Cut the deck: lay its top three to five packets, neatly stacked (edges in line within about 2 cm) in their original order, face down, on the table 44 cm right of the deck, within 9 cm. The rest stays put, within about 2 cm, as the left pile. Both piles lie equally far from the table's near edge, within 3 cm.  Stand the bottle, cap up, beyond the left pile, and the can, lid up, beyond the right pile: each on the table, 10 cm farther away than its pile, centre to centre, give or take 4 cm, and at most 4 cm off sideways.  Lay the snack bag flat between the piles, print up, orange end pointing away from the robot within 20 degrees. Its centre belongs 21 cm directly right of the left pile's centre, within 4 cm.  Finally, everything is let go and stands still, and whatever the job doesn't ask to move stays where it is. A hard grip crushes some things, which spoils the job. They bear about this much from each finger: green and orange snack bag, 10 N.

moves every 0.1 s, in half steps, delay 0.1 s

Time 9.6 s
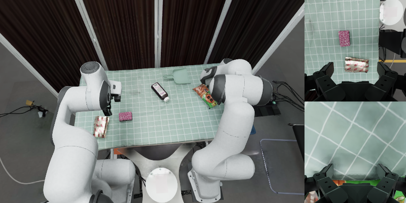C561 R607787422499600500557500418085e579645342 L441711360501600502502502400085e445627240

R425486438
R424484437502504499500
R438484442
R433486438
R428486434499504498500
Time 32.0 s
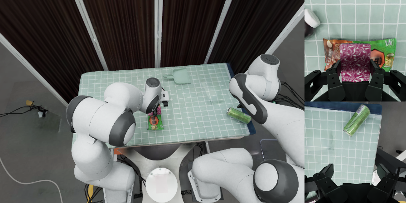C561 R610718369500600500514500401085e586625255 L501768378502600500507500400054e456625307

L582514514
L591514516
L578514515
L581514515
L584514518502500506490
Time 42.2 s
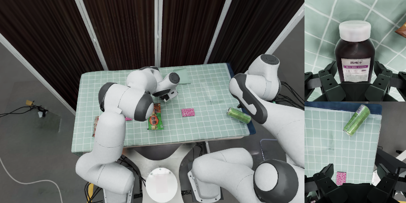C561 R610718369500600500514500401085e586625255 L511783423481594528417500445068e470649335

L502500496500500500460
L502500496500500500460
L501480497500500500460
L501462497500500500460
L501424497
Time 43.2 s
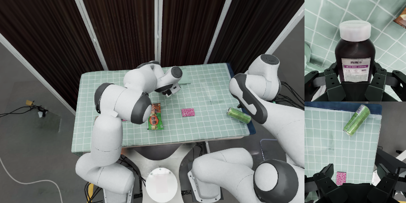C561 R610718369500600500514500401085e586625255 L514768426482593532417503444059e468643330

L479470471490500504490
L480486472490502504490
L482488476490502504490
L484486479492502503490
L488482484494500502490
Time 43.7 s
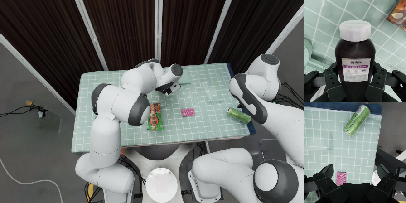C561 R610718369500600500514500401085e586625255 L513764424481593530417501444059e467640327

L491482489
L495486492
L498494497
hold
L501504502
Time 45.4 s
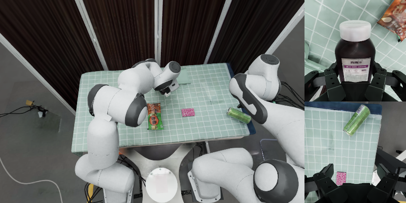C561 R610718369500600500514500401085e586625255 L511762421484596523418500442059e463638326

L441454485472490463490
L435454475470490464490
L431458466468490464490
L432464460468490464490
L431470458468490464490
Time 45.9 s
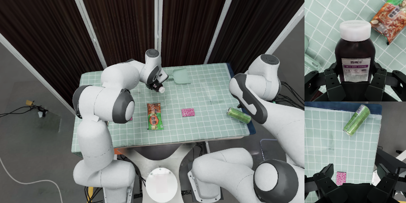C561 R610718369500600500514500401085e586625255 L500756420507600503425508435059e452635326

L428474458469490465490
L426478457469490465490
L423480457469490463490
L422484459469490463490
L423486464469490463490
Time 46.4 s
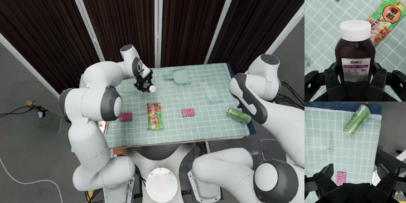C561 R610718369500600500514500401085e586625255 L486753414532593484432510427059e442634325

L428488468467490462490
L432490474467488462490
L435494480467488459490
L434498482467488459490
L431502484464488459490
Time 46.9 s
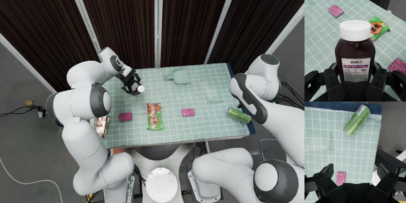C561 R610718369500600500514500401085e586625255 L472751407554578469441509420059e431636326

L429502486464488459490
L427502485464488459490
L424504484464488459490
L429510486464486459490
L436516488463486457490
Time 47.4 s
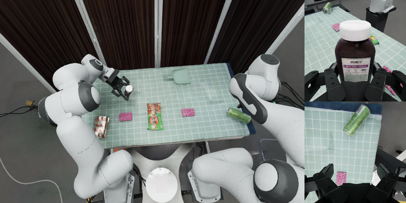C561 R610718369500600500514500401085e586625255 L458751402574555460450505414059e419645331

L455536493472490468490
L470550498480496480490
L486554500487498487490
L494546502490500492490
L494534499492502495490
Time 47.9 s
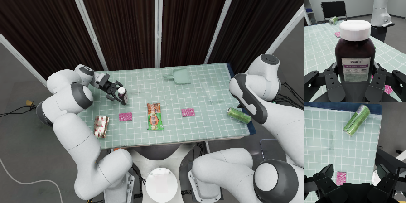C561 R610718369500600500514500401085e586625255 L450758401584537459456502410059e409656337

L494528499493502497490
L493524497
L492524495
L494524494
L493526493
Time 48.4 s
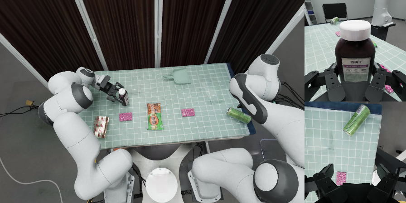C561 R610718369500600500514500401085e586625255 L450762402585534460456502410059e408661339

L493528493
L493524493
L494518494497504502490
L496514493497504502490
L496512493498504504490
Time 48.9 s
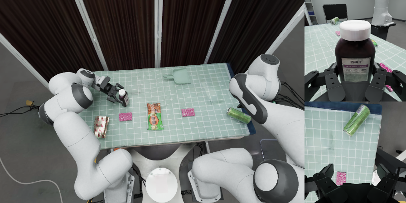C561 R610718369500600500514500401085e586625255 L450764402585533460457502410059e407663340

L495512492498504504526
L495512492496504505526
L496510493497504502526
L496508493497504502519
L494510494497502502511
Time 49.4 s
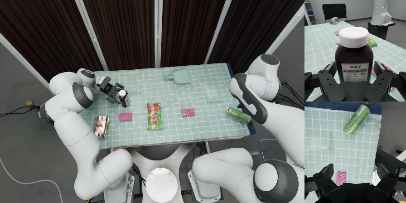C561 R610718369500600500514500401085e586625255 L450764401585533459456502410078e407663340

L495510496
L495508496
L499504498
hold
hold
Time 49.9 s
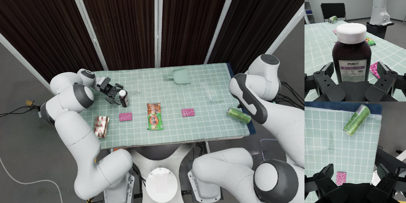C561 R610718369500600500514500401085e586625255 L449766401584534458455500411085e408664340

hold
hold
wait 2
R505516504498506494500 L495496503
R510532508497512488500 L487494506
R520556516495524477500 L480492510
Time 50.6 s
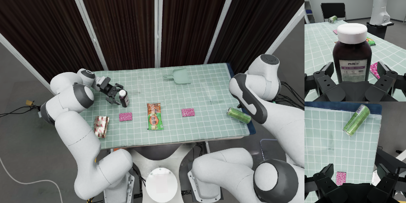C561 R610719369500600500513500401085e585625256 L449765401584534458455500411085e408664341

R528576522496532467500 L477490512
R534592524494536461500 L473490513
R534600524493538459500 L470492512
R537602524495540458500 L465490515
R538600526495540458500 L461490517
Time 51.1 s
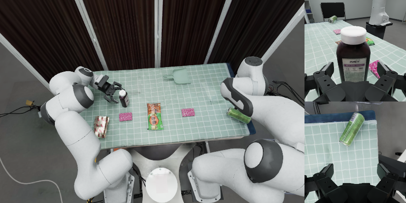C561 R614731372515599493495494400085e581621269 L446763403584534457455500411085e407665341

R538598526496538460500 L458488520
R537594529498538459500 L458488520
R540590534498538459500 L461490520
R541590538498538459500 L462490519
R532564536501526468500 L474494514
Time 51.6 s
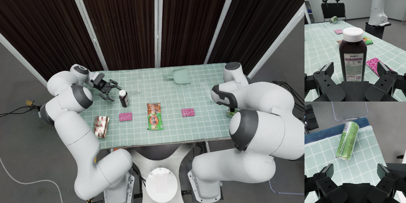C561 R619748374533592482470492405085e577620291 L439761406584534457455499411085e405667341

R533562534501522471500 L477496512
R531556530502520473500 L482498509
R530552528503520475500 L482498509
R526546526505516478500 L484498508
R524540523504512481500 L484496508
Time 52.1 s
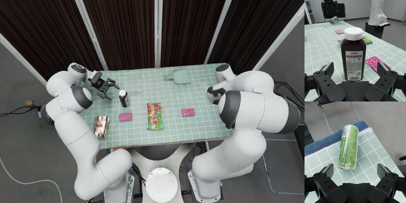C561 R624759376543586472455494411085e574623310 L436760408584534457455499411085e404669341

R520532520506508484500 L485496507
R516526518506506487500 L485496507
R515522516507504489500 L486498504
R514520515508502490500 L486498504
R514520515508502490500 L488498503
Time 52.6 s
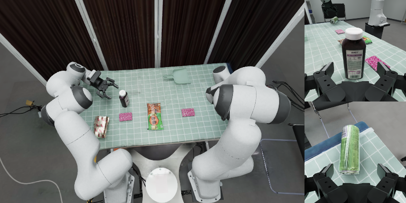C561 R626764377546583468450495414085e573627318 L434759409584534457455499411085e404670342

R515520512508502490500 L489498505
R513516513507502493500 L490498504
R511512514507500493500 L490500504
R509506514508500495500 L492500503
R509504514508500495500 L494500502
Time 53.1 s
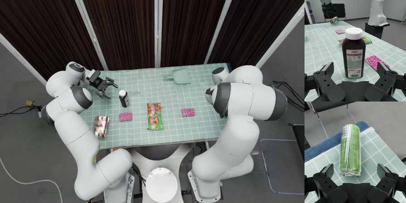C561 R627767377547582467448496414085e573628321 L433759409584534457455499411085e404671342

R507502512508500495500 L494500502
R507502512508500495500 L494500502
R506502510507500496500 L494500502
R503502505
hold
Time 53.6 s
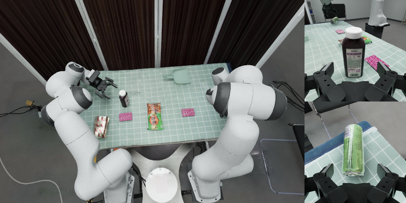C561 R628767378549582470448499414085e573628321 L433759409584534458455499411085e403671342

hold
L503498501
L504498500
L504498500
L503498501
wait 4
R514522491
R528546485500498500500
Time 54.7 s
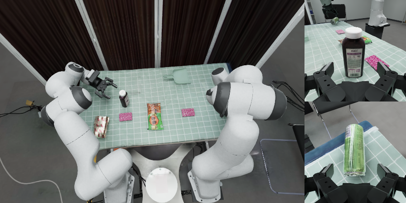C561 R629767379549582470448500414085e573629322 L432759409584534458455500411085e403672342

R541566479
R547576473
R540566477
R533552484
R519530497
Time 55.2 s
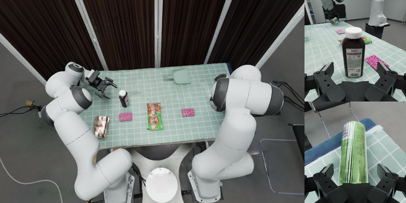C561 R635778374549582471449500414085e575633328 L432759409584534458455500411085e403672342

R512512504
R509502511
R507496512
R509496511502500499460
R509496511501500497460
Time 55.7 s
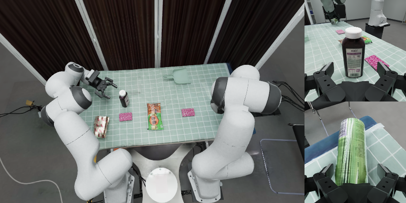C561 R636781373548582470449499414084e575635331 L432759409584534458455500411085e403672342

R508496509501500497460
R506498506501500497460
R504500502499500498460
R500502500500500500460
R500482500500500500460
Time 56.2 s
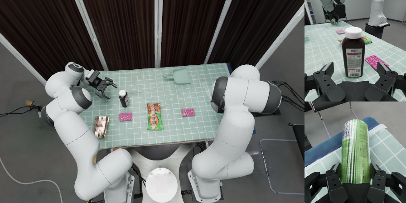C561 R637780374549582471449500414056e575634330 L432759409584534458455500411085e403672342

R500462500500500500460
R500426500
R497388499
R496368498
R491360494
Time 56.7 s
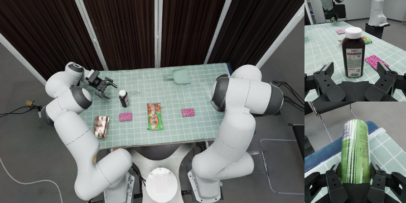C561 R638775375550581471448502415056e575632327 L432759409584534458455500411085e403672342

R488392489
R485430481497498507490
R482462476495498508490
R481480474494498506490
R482486476494498506490
